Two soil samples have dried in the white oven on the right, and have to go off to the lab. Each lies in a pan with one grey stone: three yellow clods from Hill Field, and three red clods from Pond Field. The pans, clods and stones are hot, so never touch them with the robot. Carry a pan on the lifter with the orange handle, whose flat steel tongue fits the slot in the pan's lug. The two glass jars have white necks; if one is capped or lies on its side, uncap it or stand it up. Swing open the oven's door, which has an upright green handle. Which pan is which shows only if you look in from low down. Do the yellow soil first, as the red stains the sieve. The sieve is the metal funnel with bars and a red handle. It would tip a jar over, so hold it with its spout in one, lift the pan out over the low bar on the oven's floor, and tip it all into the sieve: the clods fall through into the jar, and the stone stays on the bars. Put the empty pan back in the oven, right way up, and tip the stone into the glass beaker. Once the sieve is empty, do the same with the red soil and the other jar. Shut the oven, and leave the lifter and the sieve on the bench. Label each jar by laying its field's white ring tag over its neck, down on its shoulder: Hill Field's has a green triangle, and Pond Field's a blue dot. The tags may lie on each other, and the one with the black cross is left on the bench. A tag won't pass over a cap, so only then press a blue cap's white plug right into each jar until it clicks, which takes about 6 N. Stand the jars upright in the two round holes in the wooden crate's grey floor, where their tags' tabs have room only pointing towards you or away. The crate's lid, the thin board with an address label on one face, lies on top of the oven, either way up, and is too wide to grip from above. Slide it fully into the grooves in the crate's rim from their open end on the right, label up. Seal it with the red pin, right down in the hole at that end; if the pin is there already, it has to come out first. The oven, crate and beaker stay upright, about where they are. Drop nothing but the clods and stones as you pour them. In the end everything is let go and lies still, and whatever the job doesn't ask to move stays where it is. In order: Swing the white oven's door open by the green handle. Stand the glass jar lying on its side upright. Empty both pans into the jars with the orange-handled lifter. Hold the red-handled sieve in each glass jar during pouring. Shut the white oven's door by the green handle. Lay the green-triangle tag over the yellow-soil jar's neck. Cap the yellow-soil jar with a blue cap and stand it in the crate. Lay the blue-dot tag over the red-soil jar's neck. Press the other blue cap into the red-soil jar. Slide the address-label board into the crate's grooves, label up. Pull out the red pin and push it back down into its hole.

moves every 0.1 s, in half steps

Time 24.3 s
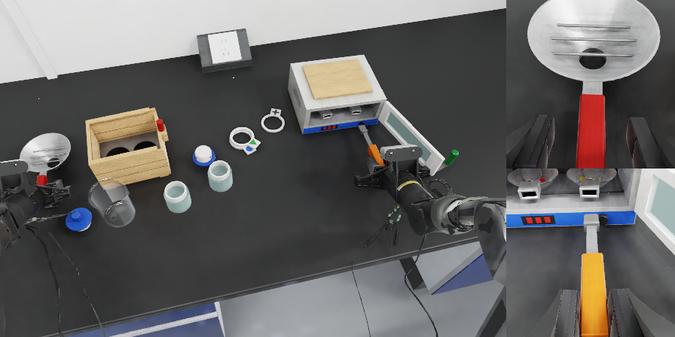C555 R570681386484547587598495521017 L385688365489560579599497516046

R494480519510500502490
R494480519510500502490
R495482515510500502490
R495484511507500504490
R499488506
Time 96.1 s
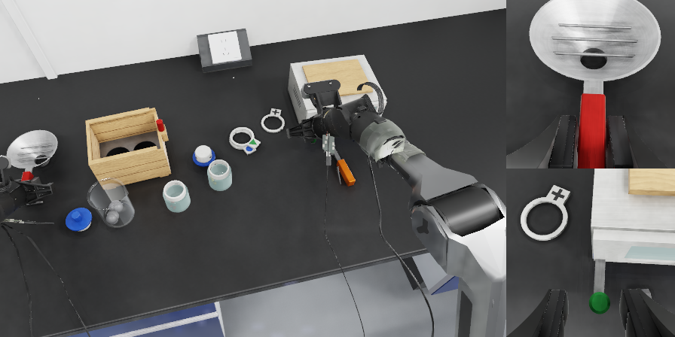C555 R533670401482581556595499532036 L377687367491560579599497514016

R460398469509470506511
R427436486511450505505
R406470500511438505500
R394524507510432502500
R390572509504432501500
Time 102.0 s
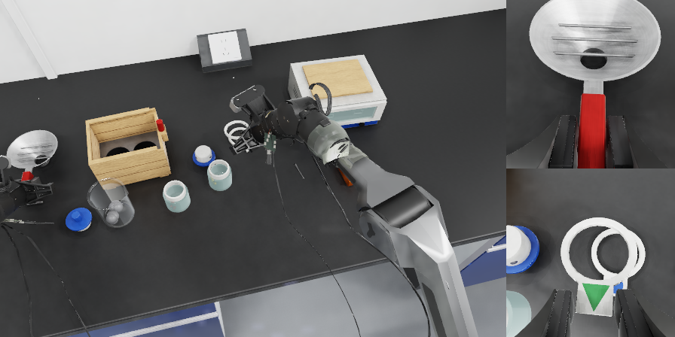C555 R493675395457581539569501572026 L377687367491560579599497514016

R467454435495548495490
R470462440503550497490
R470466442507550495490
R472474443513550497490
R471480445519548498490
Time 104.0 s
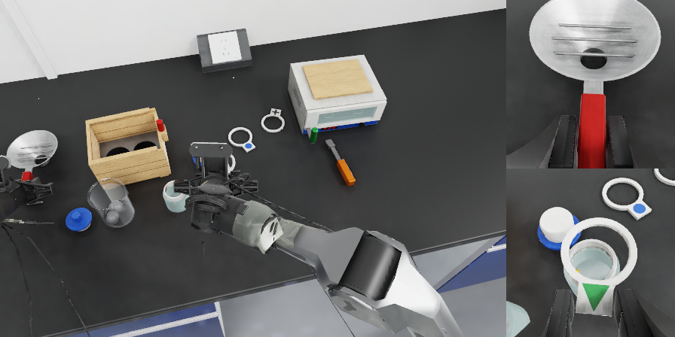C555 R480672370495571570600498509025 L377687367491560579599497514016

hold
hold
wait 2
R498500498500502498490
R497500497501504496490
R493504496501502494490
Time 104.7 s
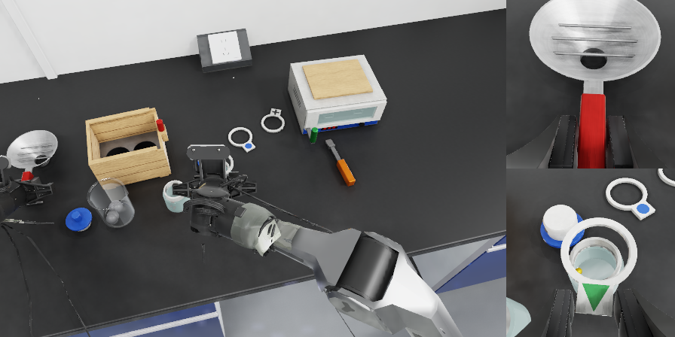C555 R479673370495571571599497510025 L377687367491560579599497514016

R491504496503502495490
R497502497
hold
R503492503
R505492503
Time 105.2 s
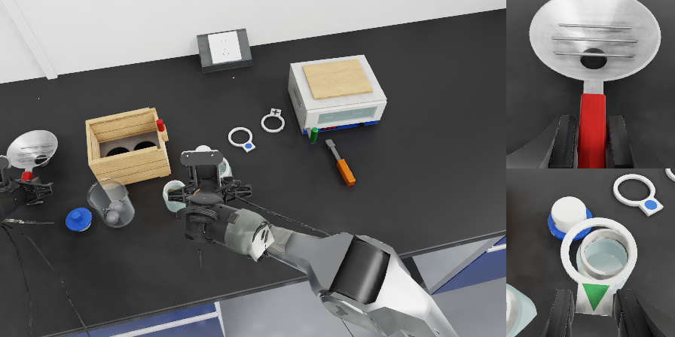C555 R477675368496570571599494512025 L377687367491560579599497514016

R507492504
R507494504
R503494503
R502496502
hold
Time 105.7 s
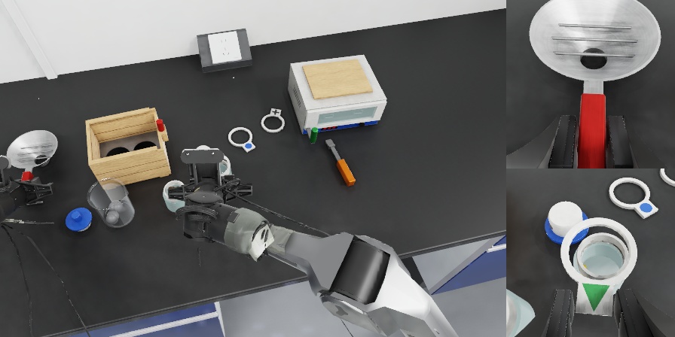C555 R478674369497570572599494510025 L377687367491560579599497514016

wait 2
R505502503
R511506506498502500490
R511506506
R509506504
R506504501
R504504501
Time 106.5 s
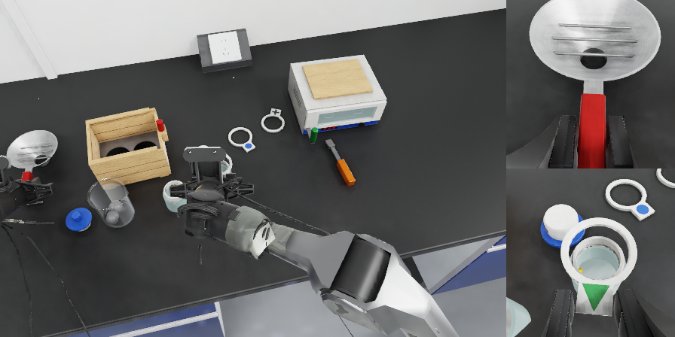C555 R479674370498570572599494509025 L377687367491560579599497514016

R504506499
R502506498
R502504498
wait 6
R491504496502498502490
R480508489502494502490
R482512490502494502490
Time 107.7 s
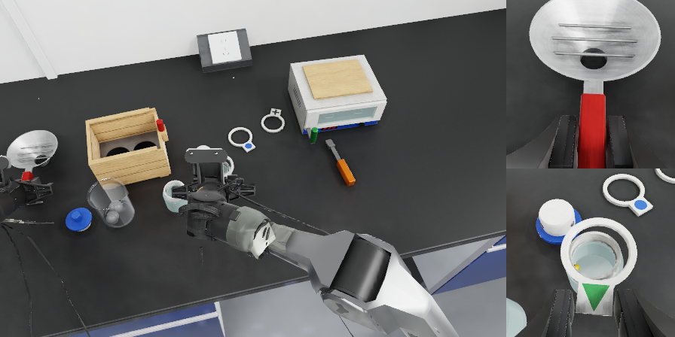C555 R479675369498570571599494509025 L377687367491560579599497514016

R483512492
R487514495
R488516497
R496520501500500498490
R503526505
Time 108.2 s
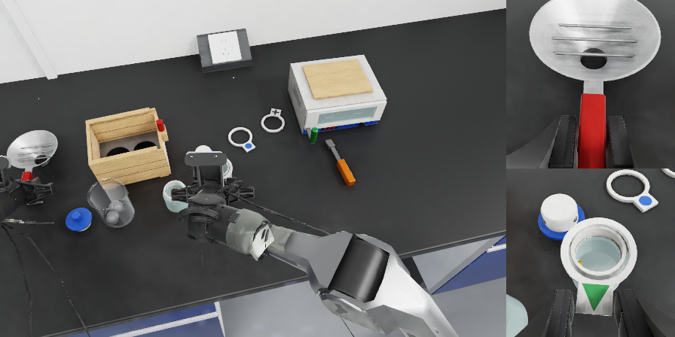C555 R479677369497570571599495509025 L377687367491560579599497514016

R501520504
R498518502
R498514502
R498508502
R498506502
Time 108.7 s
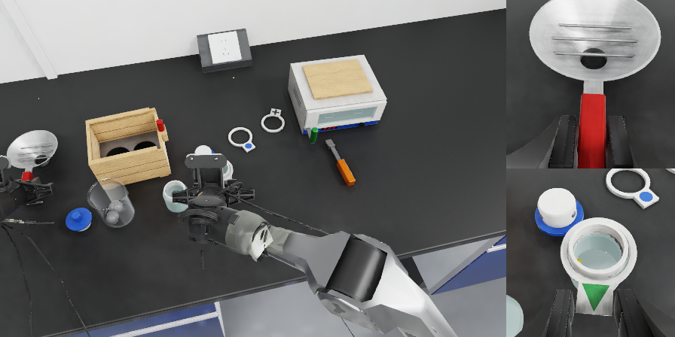C555 R479679369498570571599494509025 L377687367491560579599497514016

R498506502
R498506502
hold
hold
hold
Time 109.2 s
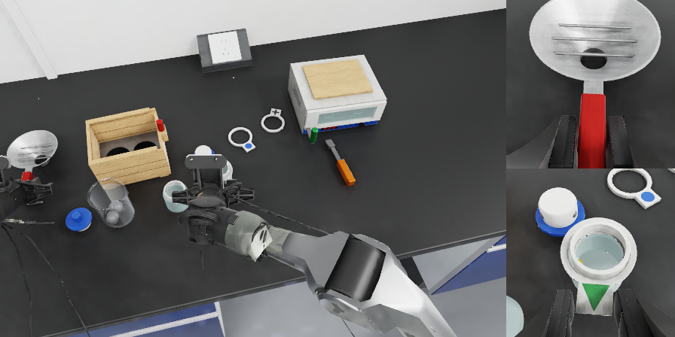C555 R479679369497570571599494509025 L377687367491560579599497514016

hold
R500502500500502500518 L500500500500500500521
R500502500500502500518 L500500500500500500521
R500500500500500500511 L500502498500500500514
R498494500 L503506497
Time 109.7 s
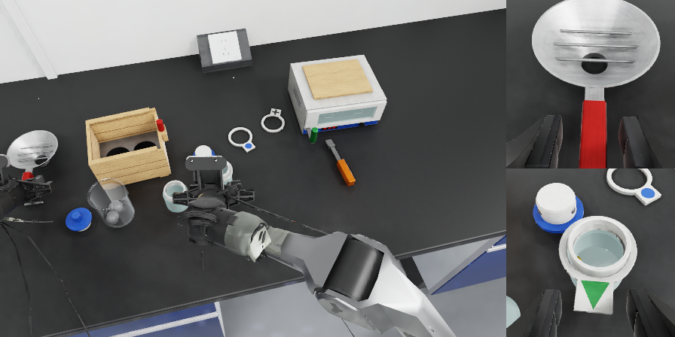C555 R479681369498570571599494509042 L376686368491560580599497514036

R498492500 L503506497
R500492500 L503506497
R500462482 L508478481498504502500
R501432466498500502500 L514450466498506502500
R514406491491490504500 L532432448498510502500
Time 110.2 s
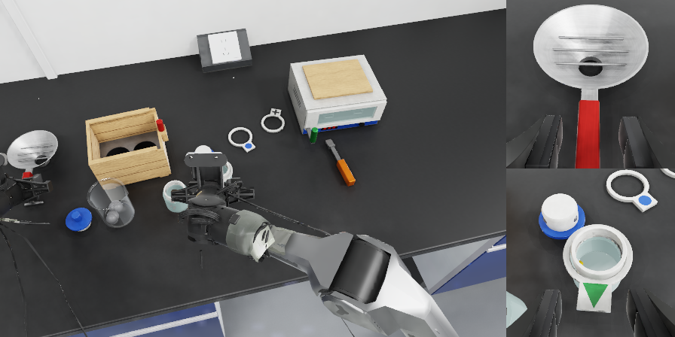C555 R478675368496570571599496510042 L378680365492559580599498512036

R526398522485480505500 L545428436498510502500
R540416558483470502500 L577448427496516501500
R551434583484464500500 L602468426494520501500
R546472588485456501500 L611504424490524500500
R538500588489452502500 L618528428486526497500
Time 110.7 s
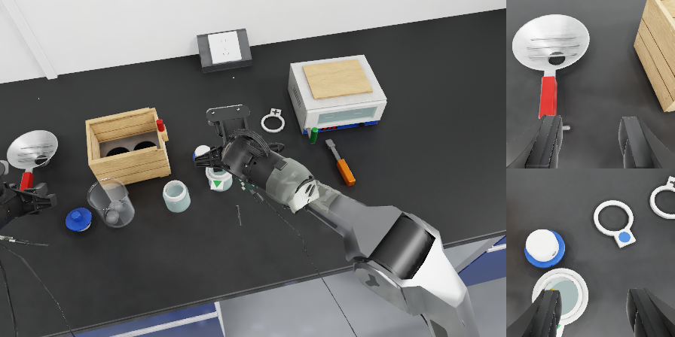C555 R489664380486580559595496529042 L393668350499560580600500501036

R530526586493450505500 L600548438484524497500
R524546587497452505500 L581558446485520495500
R515558579498458508500 L558562460485514495500
R509558572502464511500 L542562468485510495500
R502542556506474511500 L529550482489506494500
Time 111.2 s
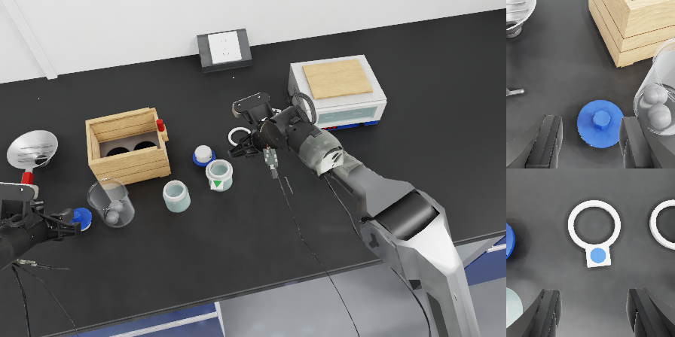C555 R499678393474585546583495556042 L405673340507565575600499491036

R496526546508480512500 L519540490491504494500
R487502532509490514500 L513532497493504494500
R479486522509496516500 L513530499493502496500
R474476515508500518500 L513530499493502496500
R475476513506500518500 L513530499493502494500
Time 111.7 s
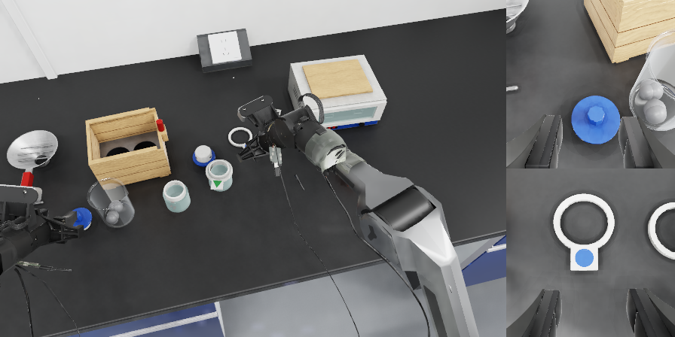C555 R501683395472585544578493562042 L406674339508566575599499490036

R475476513506502518500 L509528498493502496500
R477476513506502518500 L505524497495502497500
R481480512505502515500 L505518497
R486484507504502511500 L505510497
R493490505 L502504498
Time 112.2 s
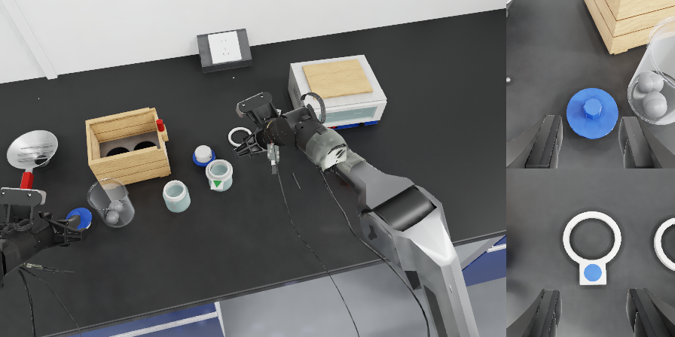C555 R498680397467582546579497561042 L407677339509568573599497490036

R498496502
hold
hold
hold
hold
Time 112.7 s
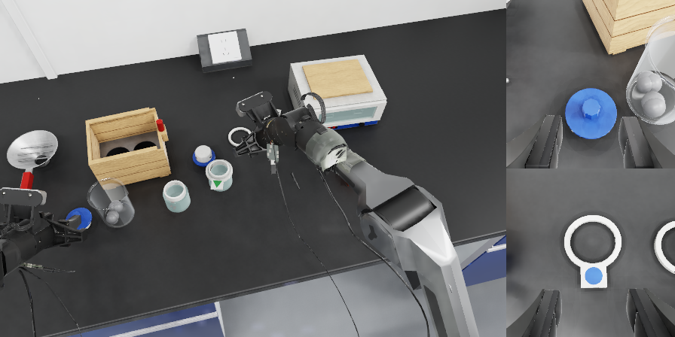C555 R498680397466581547579498561042 L407677339510567573599497489036

hold
R492520508 L498520518
R482542518500498498500 L497542534500498502500
R478556526 L500550545
R478564528 L499540549502498502500
R479552522 L501520543
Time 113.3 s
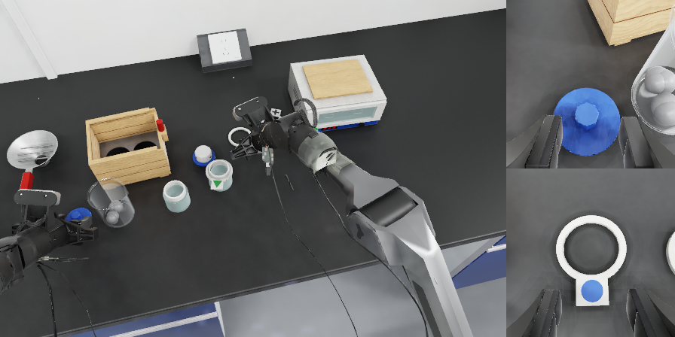C555 R496688402466582547579498561042 L408687344511569571599495490036

R480536518 L502506535506500501500
R486516509 L501496525505502503500
R489506502 L499490516505502503500
R493506494 L500490510
R495506493 L500490508
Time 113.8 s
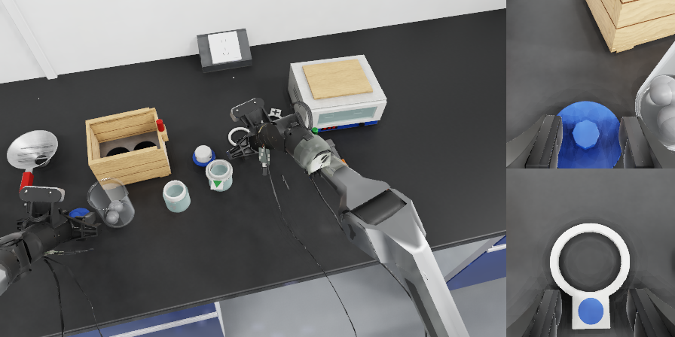C555 R494691404465581548579498561042 L408689347511568572599495489036

R495506493 L500490508
R495506493 L500490508
R497506493 L501490506
R499506496 L499492506
R499506496 L499492504
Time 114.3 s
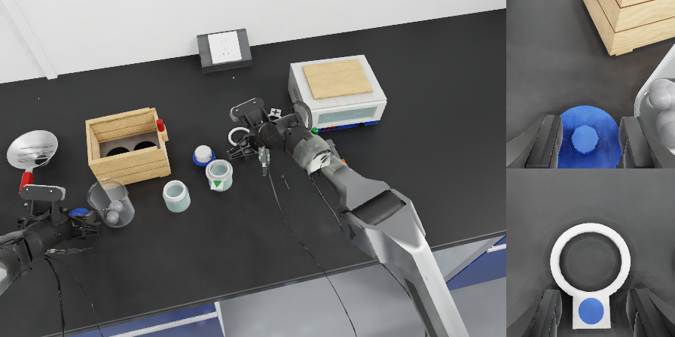C555 R494691404466581548579497561042 L409689347511568573599496489036

R499506496 L498494502
R499506496
R499506496
R498506498
R500506498
R500504498
R500504498
R500504498
R500504498
R500504498
R500504498
R500504498
R500504498
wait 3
R500502498500502500470
R500502498500502500470
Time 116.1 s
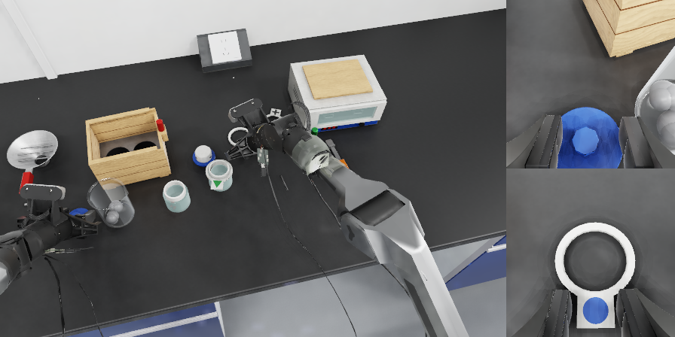C555 R493691403466581547579497562027 L409688348511568573599496489036

R504502501500502500484
R507502504500500500488
R507502504500500500488
R504502501500500500488
R504502501
R504502501
